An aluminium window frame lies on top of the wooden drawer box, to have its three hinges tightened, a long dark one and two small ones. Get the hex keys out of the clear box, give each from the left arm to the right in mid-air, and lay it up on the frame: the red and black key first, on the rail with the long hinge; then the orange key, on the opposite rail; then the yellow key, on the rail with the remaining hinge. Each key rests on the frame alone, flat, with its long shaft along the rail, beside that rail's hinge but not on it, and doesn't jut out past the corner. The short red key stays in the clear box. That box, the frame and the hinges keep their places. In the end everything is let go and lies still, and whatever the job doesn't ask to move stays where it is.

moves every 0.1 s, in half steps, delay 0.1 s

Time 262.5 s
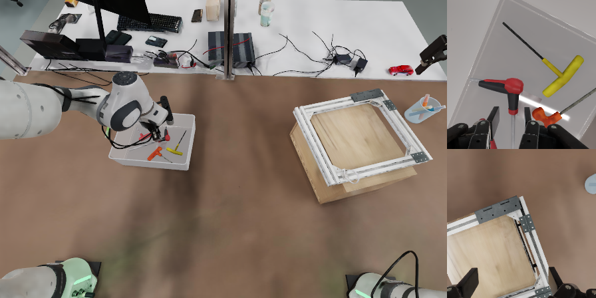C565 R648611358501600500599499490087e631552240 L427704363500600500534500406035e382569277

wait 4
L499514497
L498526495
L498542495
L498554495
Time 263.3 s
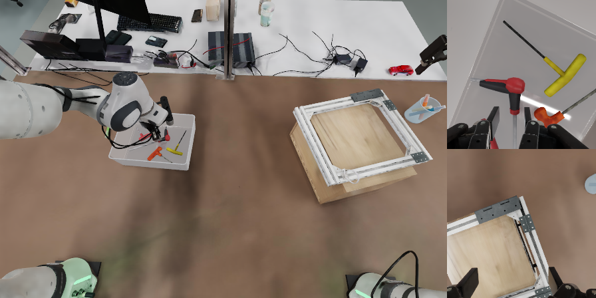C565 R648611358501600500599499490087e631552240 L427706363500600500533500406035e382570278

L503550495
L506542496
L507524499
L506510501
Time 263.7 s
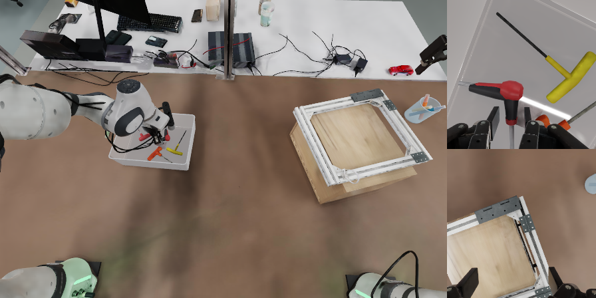C565 R648611358501600500599499490087e631552240 L427714362500600499532500405035e383573281

L504500504
L503496504
L503496504
hold
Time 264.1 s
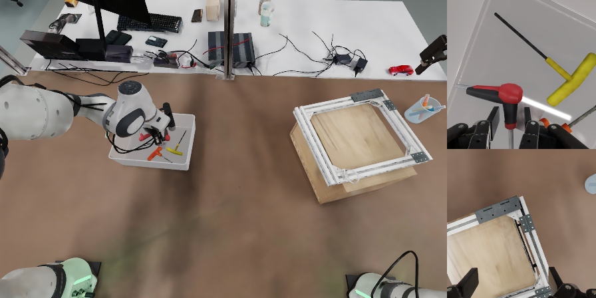C565 R648611358501600500599499490087e631552240 L427714363500600500532500405035e384574282

hold
hold
hold
hold
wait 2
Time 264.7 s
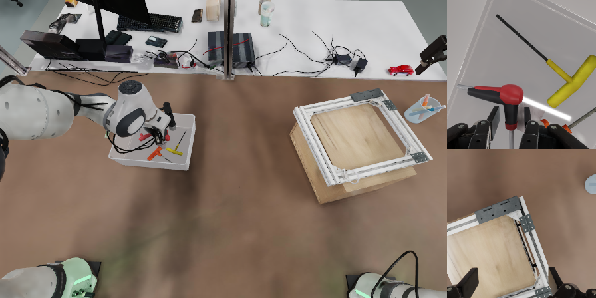C565 R648611358501600500599499490087e631552240 L427714363500600500533500406035e384574281

hold
L498500499500502500465
L498500499500502500465
L498500499500502500466
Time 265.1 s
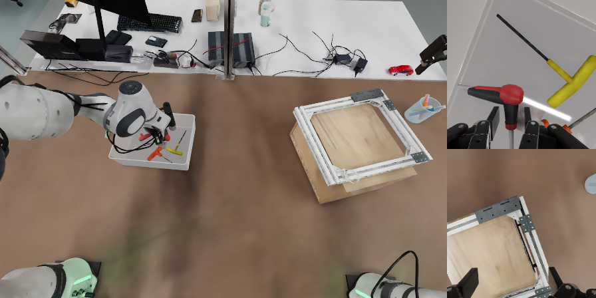C565 R648611358501600500599499490087e631552240 L427714363500600500533500406027e384574281

L501500498500502500481
L501500498500502500483
L501500498498500499483
R490502497500498500460 L502486496498500499483
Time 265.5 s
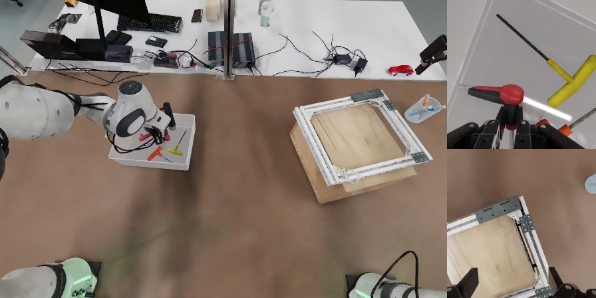C565 R648611358501600500599499490087e631552240 L427714363499600500533500406017e384574281

R480504495502494501460 L503474495
R456508489504488500460 L506436492
R437512484507482499460 L510400485
R409514472509474500474 L513360478498488499490
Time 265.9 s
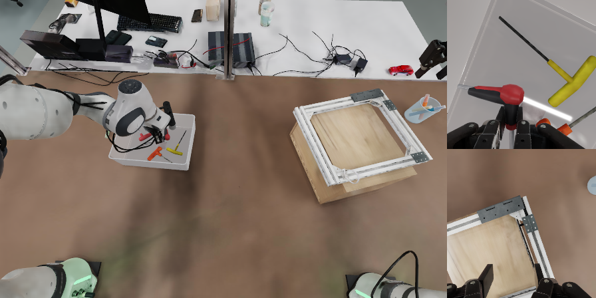C565 R645613359501600500600499492051e631552239 L428711364499600501533501406017e384572280

R391512458512468499483 L515336470497474501490
R379512448513462500494 L514338464496452500490
R375514441515460501500 L514352460496436500490
R376516440515460501500 L514370460494426499490
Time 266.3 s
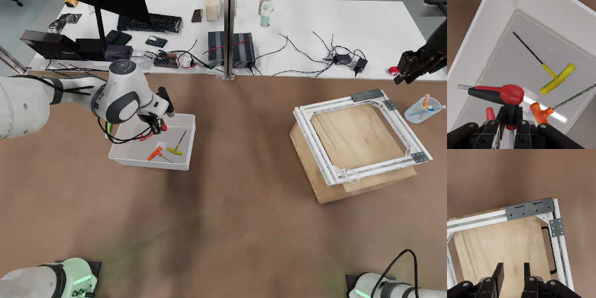C565 R628616357500600504600500507029e628550234 L429690363498600502546502411017e382564271

R378518441515460501500 L514384464494422499490
R377518442514460503500 L516388468492420498490
R376520444514460503500 L519388471492420498490
R375520446515460505500 L532390471492420498490
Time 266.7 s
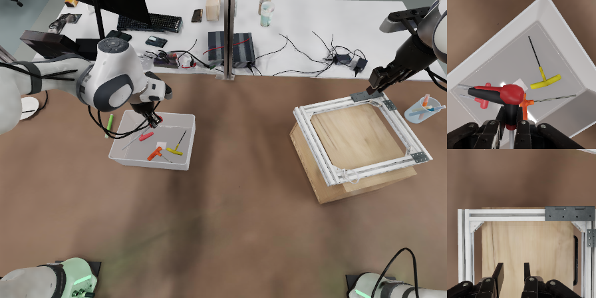C565 R607619351498599510596499527029e626548225 L431672359496600500577503436017e381558262

R374518448514460507500 L543392468492420498490
R374518448513460509500 L563400464490420497490
R374516448513460509500 L575410462491422495490
R374516448512460511500 L590424460491422495490
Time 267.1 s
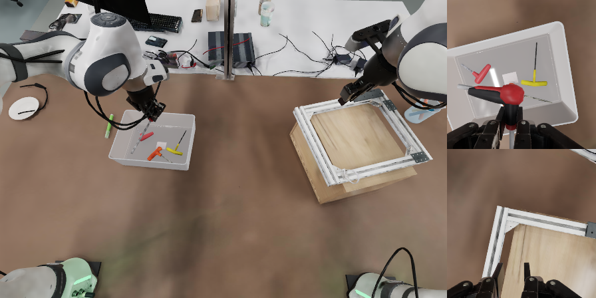C565 R587623346494599515589499546029e625547220 L437657356496600497596503472017e381556258

R374514448512460511500 L597438459491422495490
R375514450511460510500 L604452458489422495490
R377514451511460510500 L609462461489422495490
R376514453511460510500 L612476465490422493490
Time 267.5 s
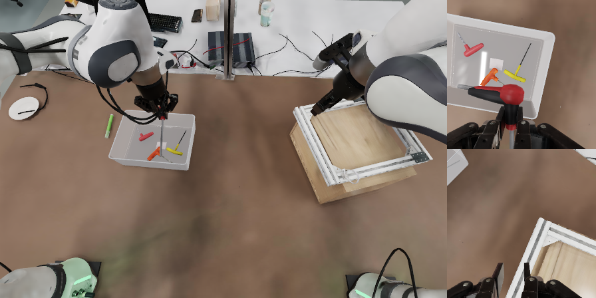C565 R564627339485597518576499565029e623547218 L452647350499600495598502518017e385556256

R374516457510460512500 L616486469488422492490
R372518460510460512500 L619494468488422492490
R370520464509462513500 L618498470488422494490
R370522468507462513500 L620500471488422492490
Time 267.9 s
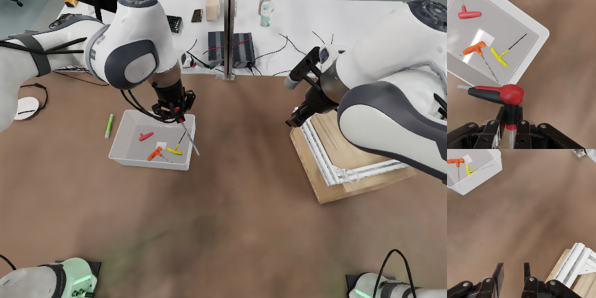C565 R547629333478596519563499577029e622547218 L466645345504600494586500552017e388557257

R371524471505462512500 L620500471490422493490
R386522478505466512500 L614500474491428491490
R398516484504470511500 L607500478493432492490
R420508493502478510500 L587500483493448492490
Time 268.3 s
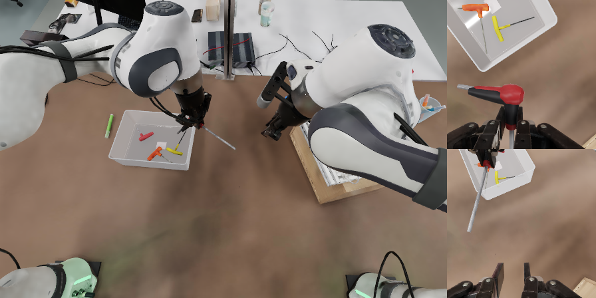C565 R528634327470594517546499589029e619548221 L483646340508600495555500583017e394560258

R438502498503484508500 L568500490493460492490
R458498503501490507500 L545498496495476493490
R473494504502494505500 L527498500495486493490
R482492504500496504500 L518496500495494493490
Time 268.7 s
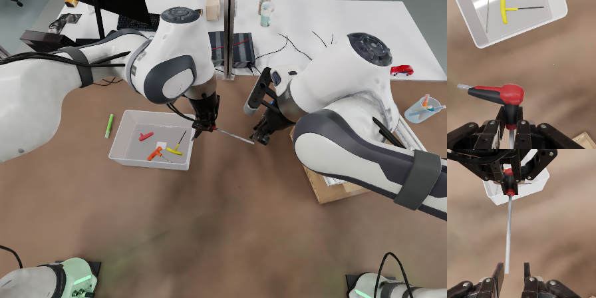C565 R523635326468593515542499591029e617549224 L490646339510599496542499591017e397562258

R484492505 L516496499494496495490
R485492504 L517496497494496495490
R485494504 L518496496494498495490
R487496503 L513498496496498496490
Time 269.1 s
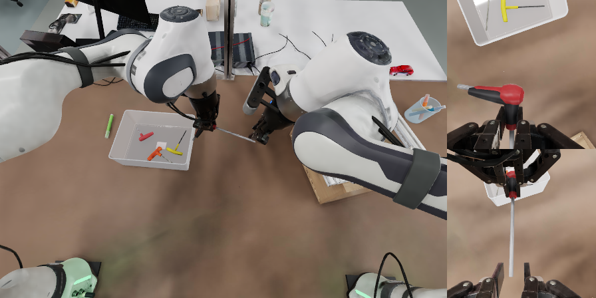C565 R522635326467593515541499591029e616549224 L490646339511599495540500591017e397562259

R490498502 L508500497
R495500502
hold
hold
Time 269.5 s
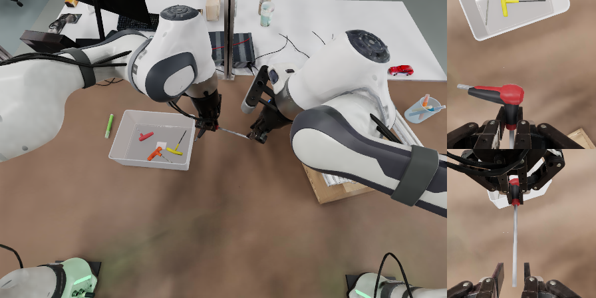C565 R520634326466593515540500592029e616549225 L492646339513599494540500592017e398563259

hold
hold
hold
R487508504
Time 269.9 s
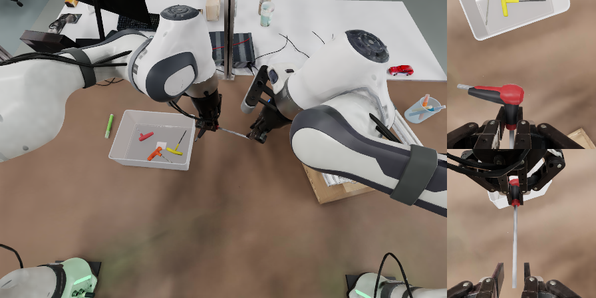C565 R520634326466593515540500592029e615549226 L492646339513599494540500592017e398563259

R472516511503500499500
R453534519505500498500
R440552526506502496500
R451556527505502494500
R466552523503504495500
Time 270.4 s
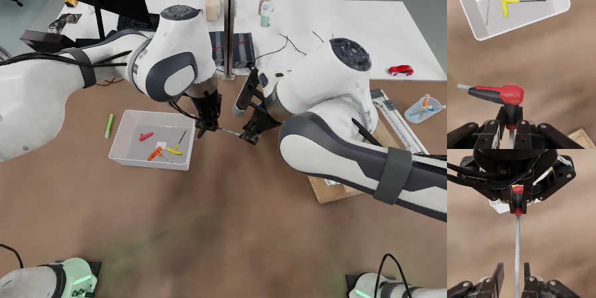C565 R514639328465592516539499592029e613550229 L492646339513599494540500592017e398563259

R484532519502504496500
R497512514502506496500
R504498509503506495500
R506494505503506495500
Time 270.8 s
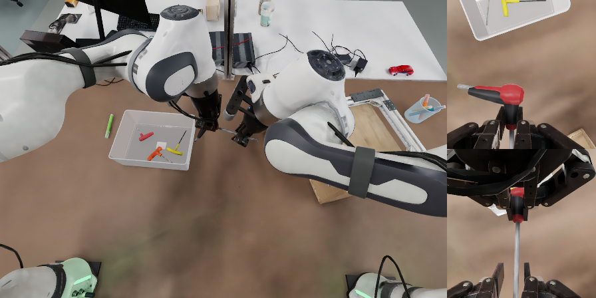C565 R510644330465592516538499592029e610552234 L492646339513599494540500592017e398563259

R507494504503504495500
R508498502503504495500
R507498499
R505500498
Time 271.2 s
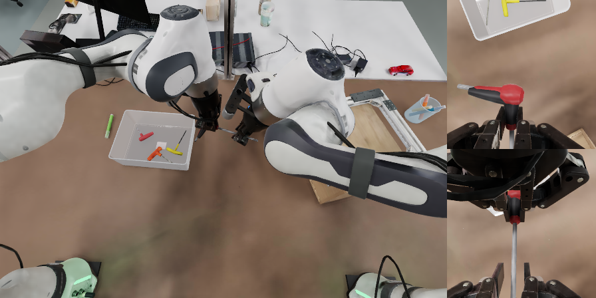C565 R510644331466593517539497592029e610552234 L492646339513599494540500592017e398563259

R504498497
R504498497
R504498497
R504498497
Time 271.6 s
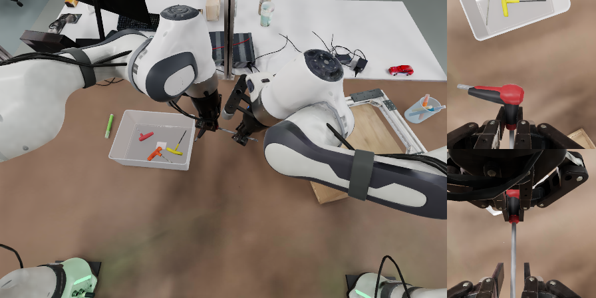C565 R510644330467593518540497592029e610552234 L492646339513599494540500592017e398563259

R504498497
R504498497
R504498497
R504498497
R504498497
R504498497500500500470
R503498499500500500470
R503498499500500500471
R503498499500500500487
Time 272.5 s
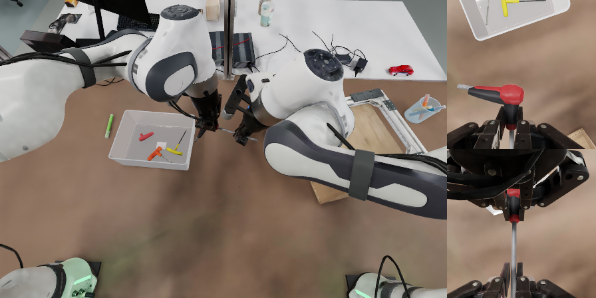C565 R510644330467593518540497592007e610552234 L492646339513599494540500592017e398563259

R503500499500500500493
R503500499500500500493
R503500499500500500493
hold
L498502499500500500518
L498502499500500500518
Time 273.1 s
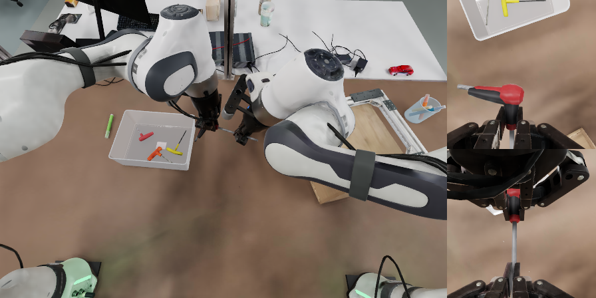C565 R510644330467593518540497592007e610552234 L492646339513599494540500592017e398563259

L498502499500500500518
L498502499500500500511
L501484498
L501466498
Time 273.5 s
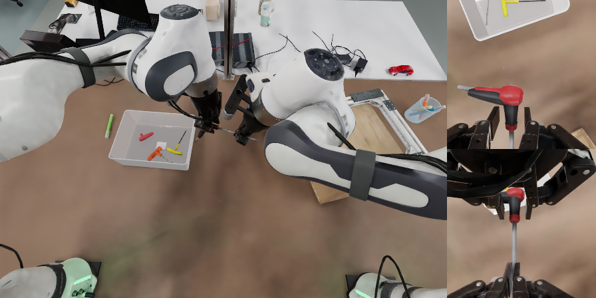C565 R511644330468593518540497592006e610552234 L492646339513599494540500592035e398562259

L480464499499502502500
L461468503498504504500
R514500507499498502493 L424522509498506508500
R530500515499494502493 L397574513497508510500
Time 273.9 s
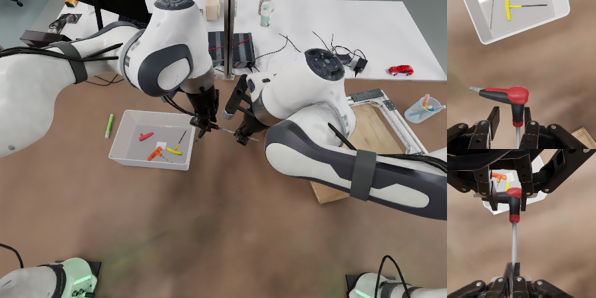C565 R511644330468593518540497591007e611552233 L487641338511599493542502591035e396561258

R567498532501486503493 L375618513497508510500
R596492546499480506493 L362640511497510510500
R629488559501474507493 L361644508499510511500
R651488565500470509493 L363636505501510512500
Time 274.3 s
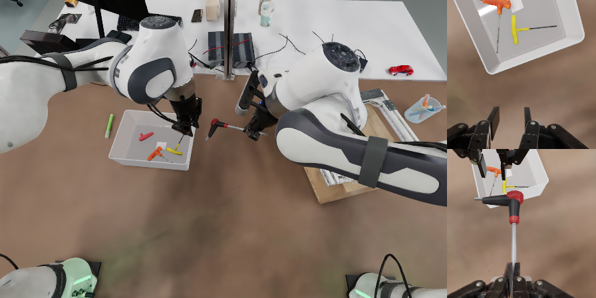C565 R524644337466593515533497594007e614551233 L468660341505599489546508589035e392560258

R659490567500466509493 L368630505503510513500
R657492566500466509493 L369626506503512513500
R652492568500466509493 L371628507504512511500
R644492570499464511493 L373632512504512511500
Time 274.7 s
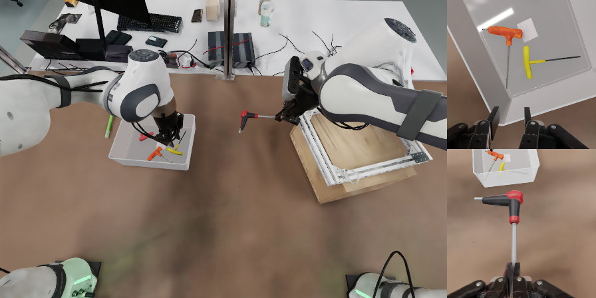C565 R551643347462592509518497598007e619551234 L448680341499599487549512586035e389560261

R638492577498464513493 L387630515504512511500
R637494585498464513493 L402630516502512510500
R634504594498464513493 L441608515503510508500
R634514603496464512493 L472590515504506504500
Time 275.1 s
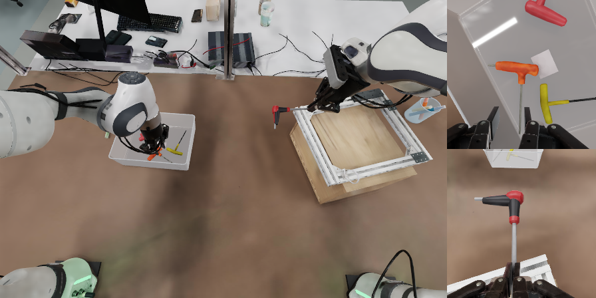C565 R575641353459591503503498600007e623551237 L432696341494599486552515584035e388561264

R620526603496466512493 L496556516505504503500
R610534602496468512493 L505532516504504502500
R575540587497474510493 L505514516504504502500
R545544570498478508493 L507508517504504502500
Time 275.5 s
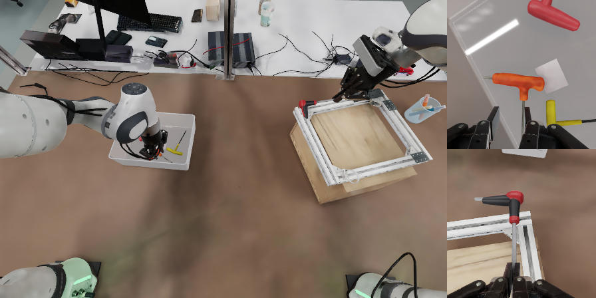C565 R597642363457590495488500599006e628556248 L429704341493599486553515584035e390564267

R512534551499484506493 L507506517504504502500
R493524537499488506493 L507506517504504502500
R486514527502492505493 L508506515
R488508523502494505493 L507508513
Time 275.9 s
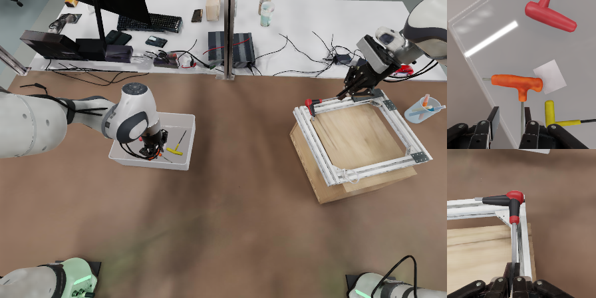C565 R602646368456589492483501599006e630561256 L429704341492599487554515583035e390564267

R487508521502494505493 L505510507
R488510519500496504493 L502508505
R488512519 L501504503
R490512515
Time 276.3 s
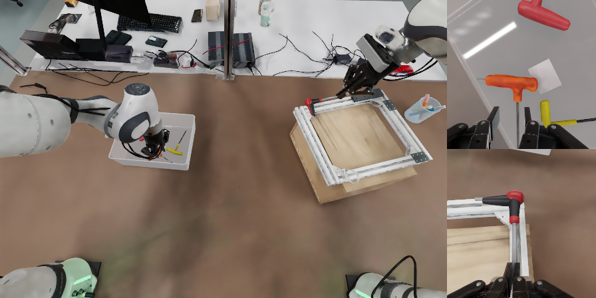C565 R601646369455589491481500598006e630562258 L430706343492599487555515582035e391565269

R495508511
R497502505 L499496497
L499496497
R502494496 L499496497
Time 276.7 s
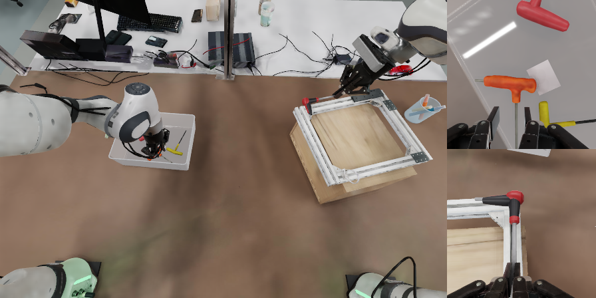C565 R600648371454588491481500598006e629563260 L430706343492599488554515583035e391565269

R503494495 L499496497
R503498495 L499496497
R501498494 L499496497
R501498494 L499496497
R499498493 L499496497
R501498494 L499498497
R501498494 L499498497
R500510496503500504493 L498510499
R501524498504500509493 L496524498
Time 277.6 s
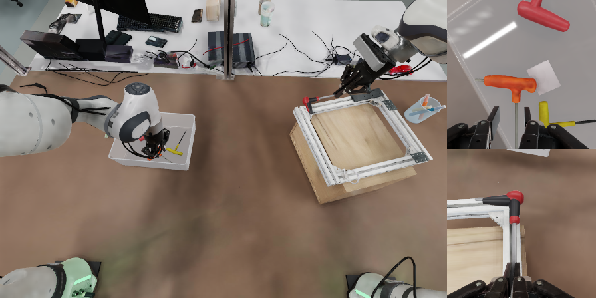C565 R600647371454588491481500598006e629564260 L430706343492599488554515583035e391565269

R503532499504500509493 L496542500
R505538503507500508493 L496562500
R506536505506502505493 L491564504
R505530507 L487558509
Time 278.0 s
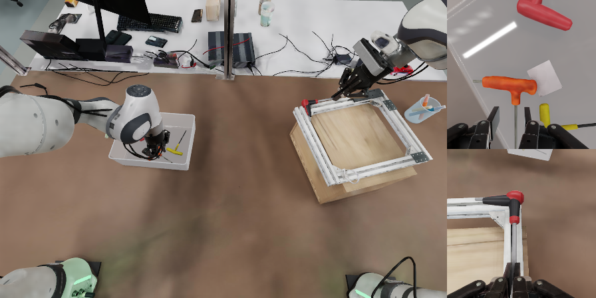C565 R600652370450586491480498598006e630564260 L430710343492599487554515583035e391567271

R503522508 L487540509
R502514510 L490524511
R502508510 L495514509
R502508510 L498512508
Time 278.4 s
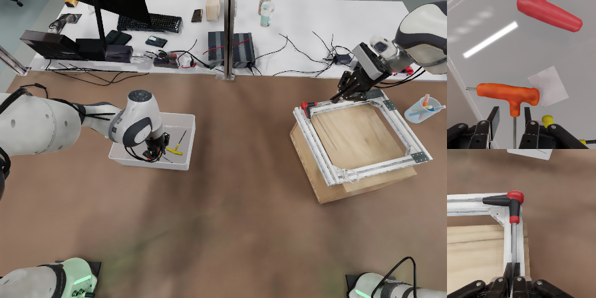C565 R600653370450586491480498598006e630564260 L429714343492599487553515583035e392569273

R502508510 L500512509
R503506508 L500512509
R500504504 L499512506
L497510505
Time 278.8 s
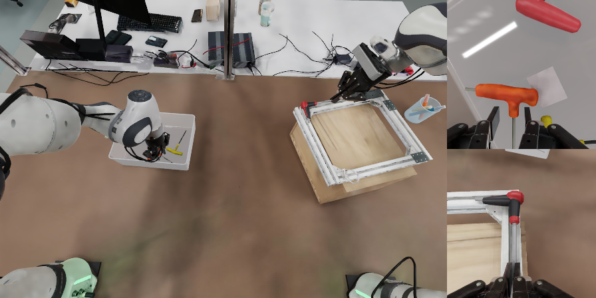C565 R601654371450586493481497598006e630564260 L429714343492599488553515584035e392569273

L497508505
L497508505
L497508505
L497508505
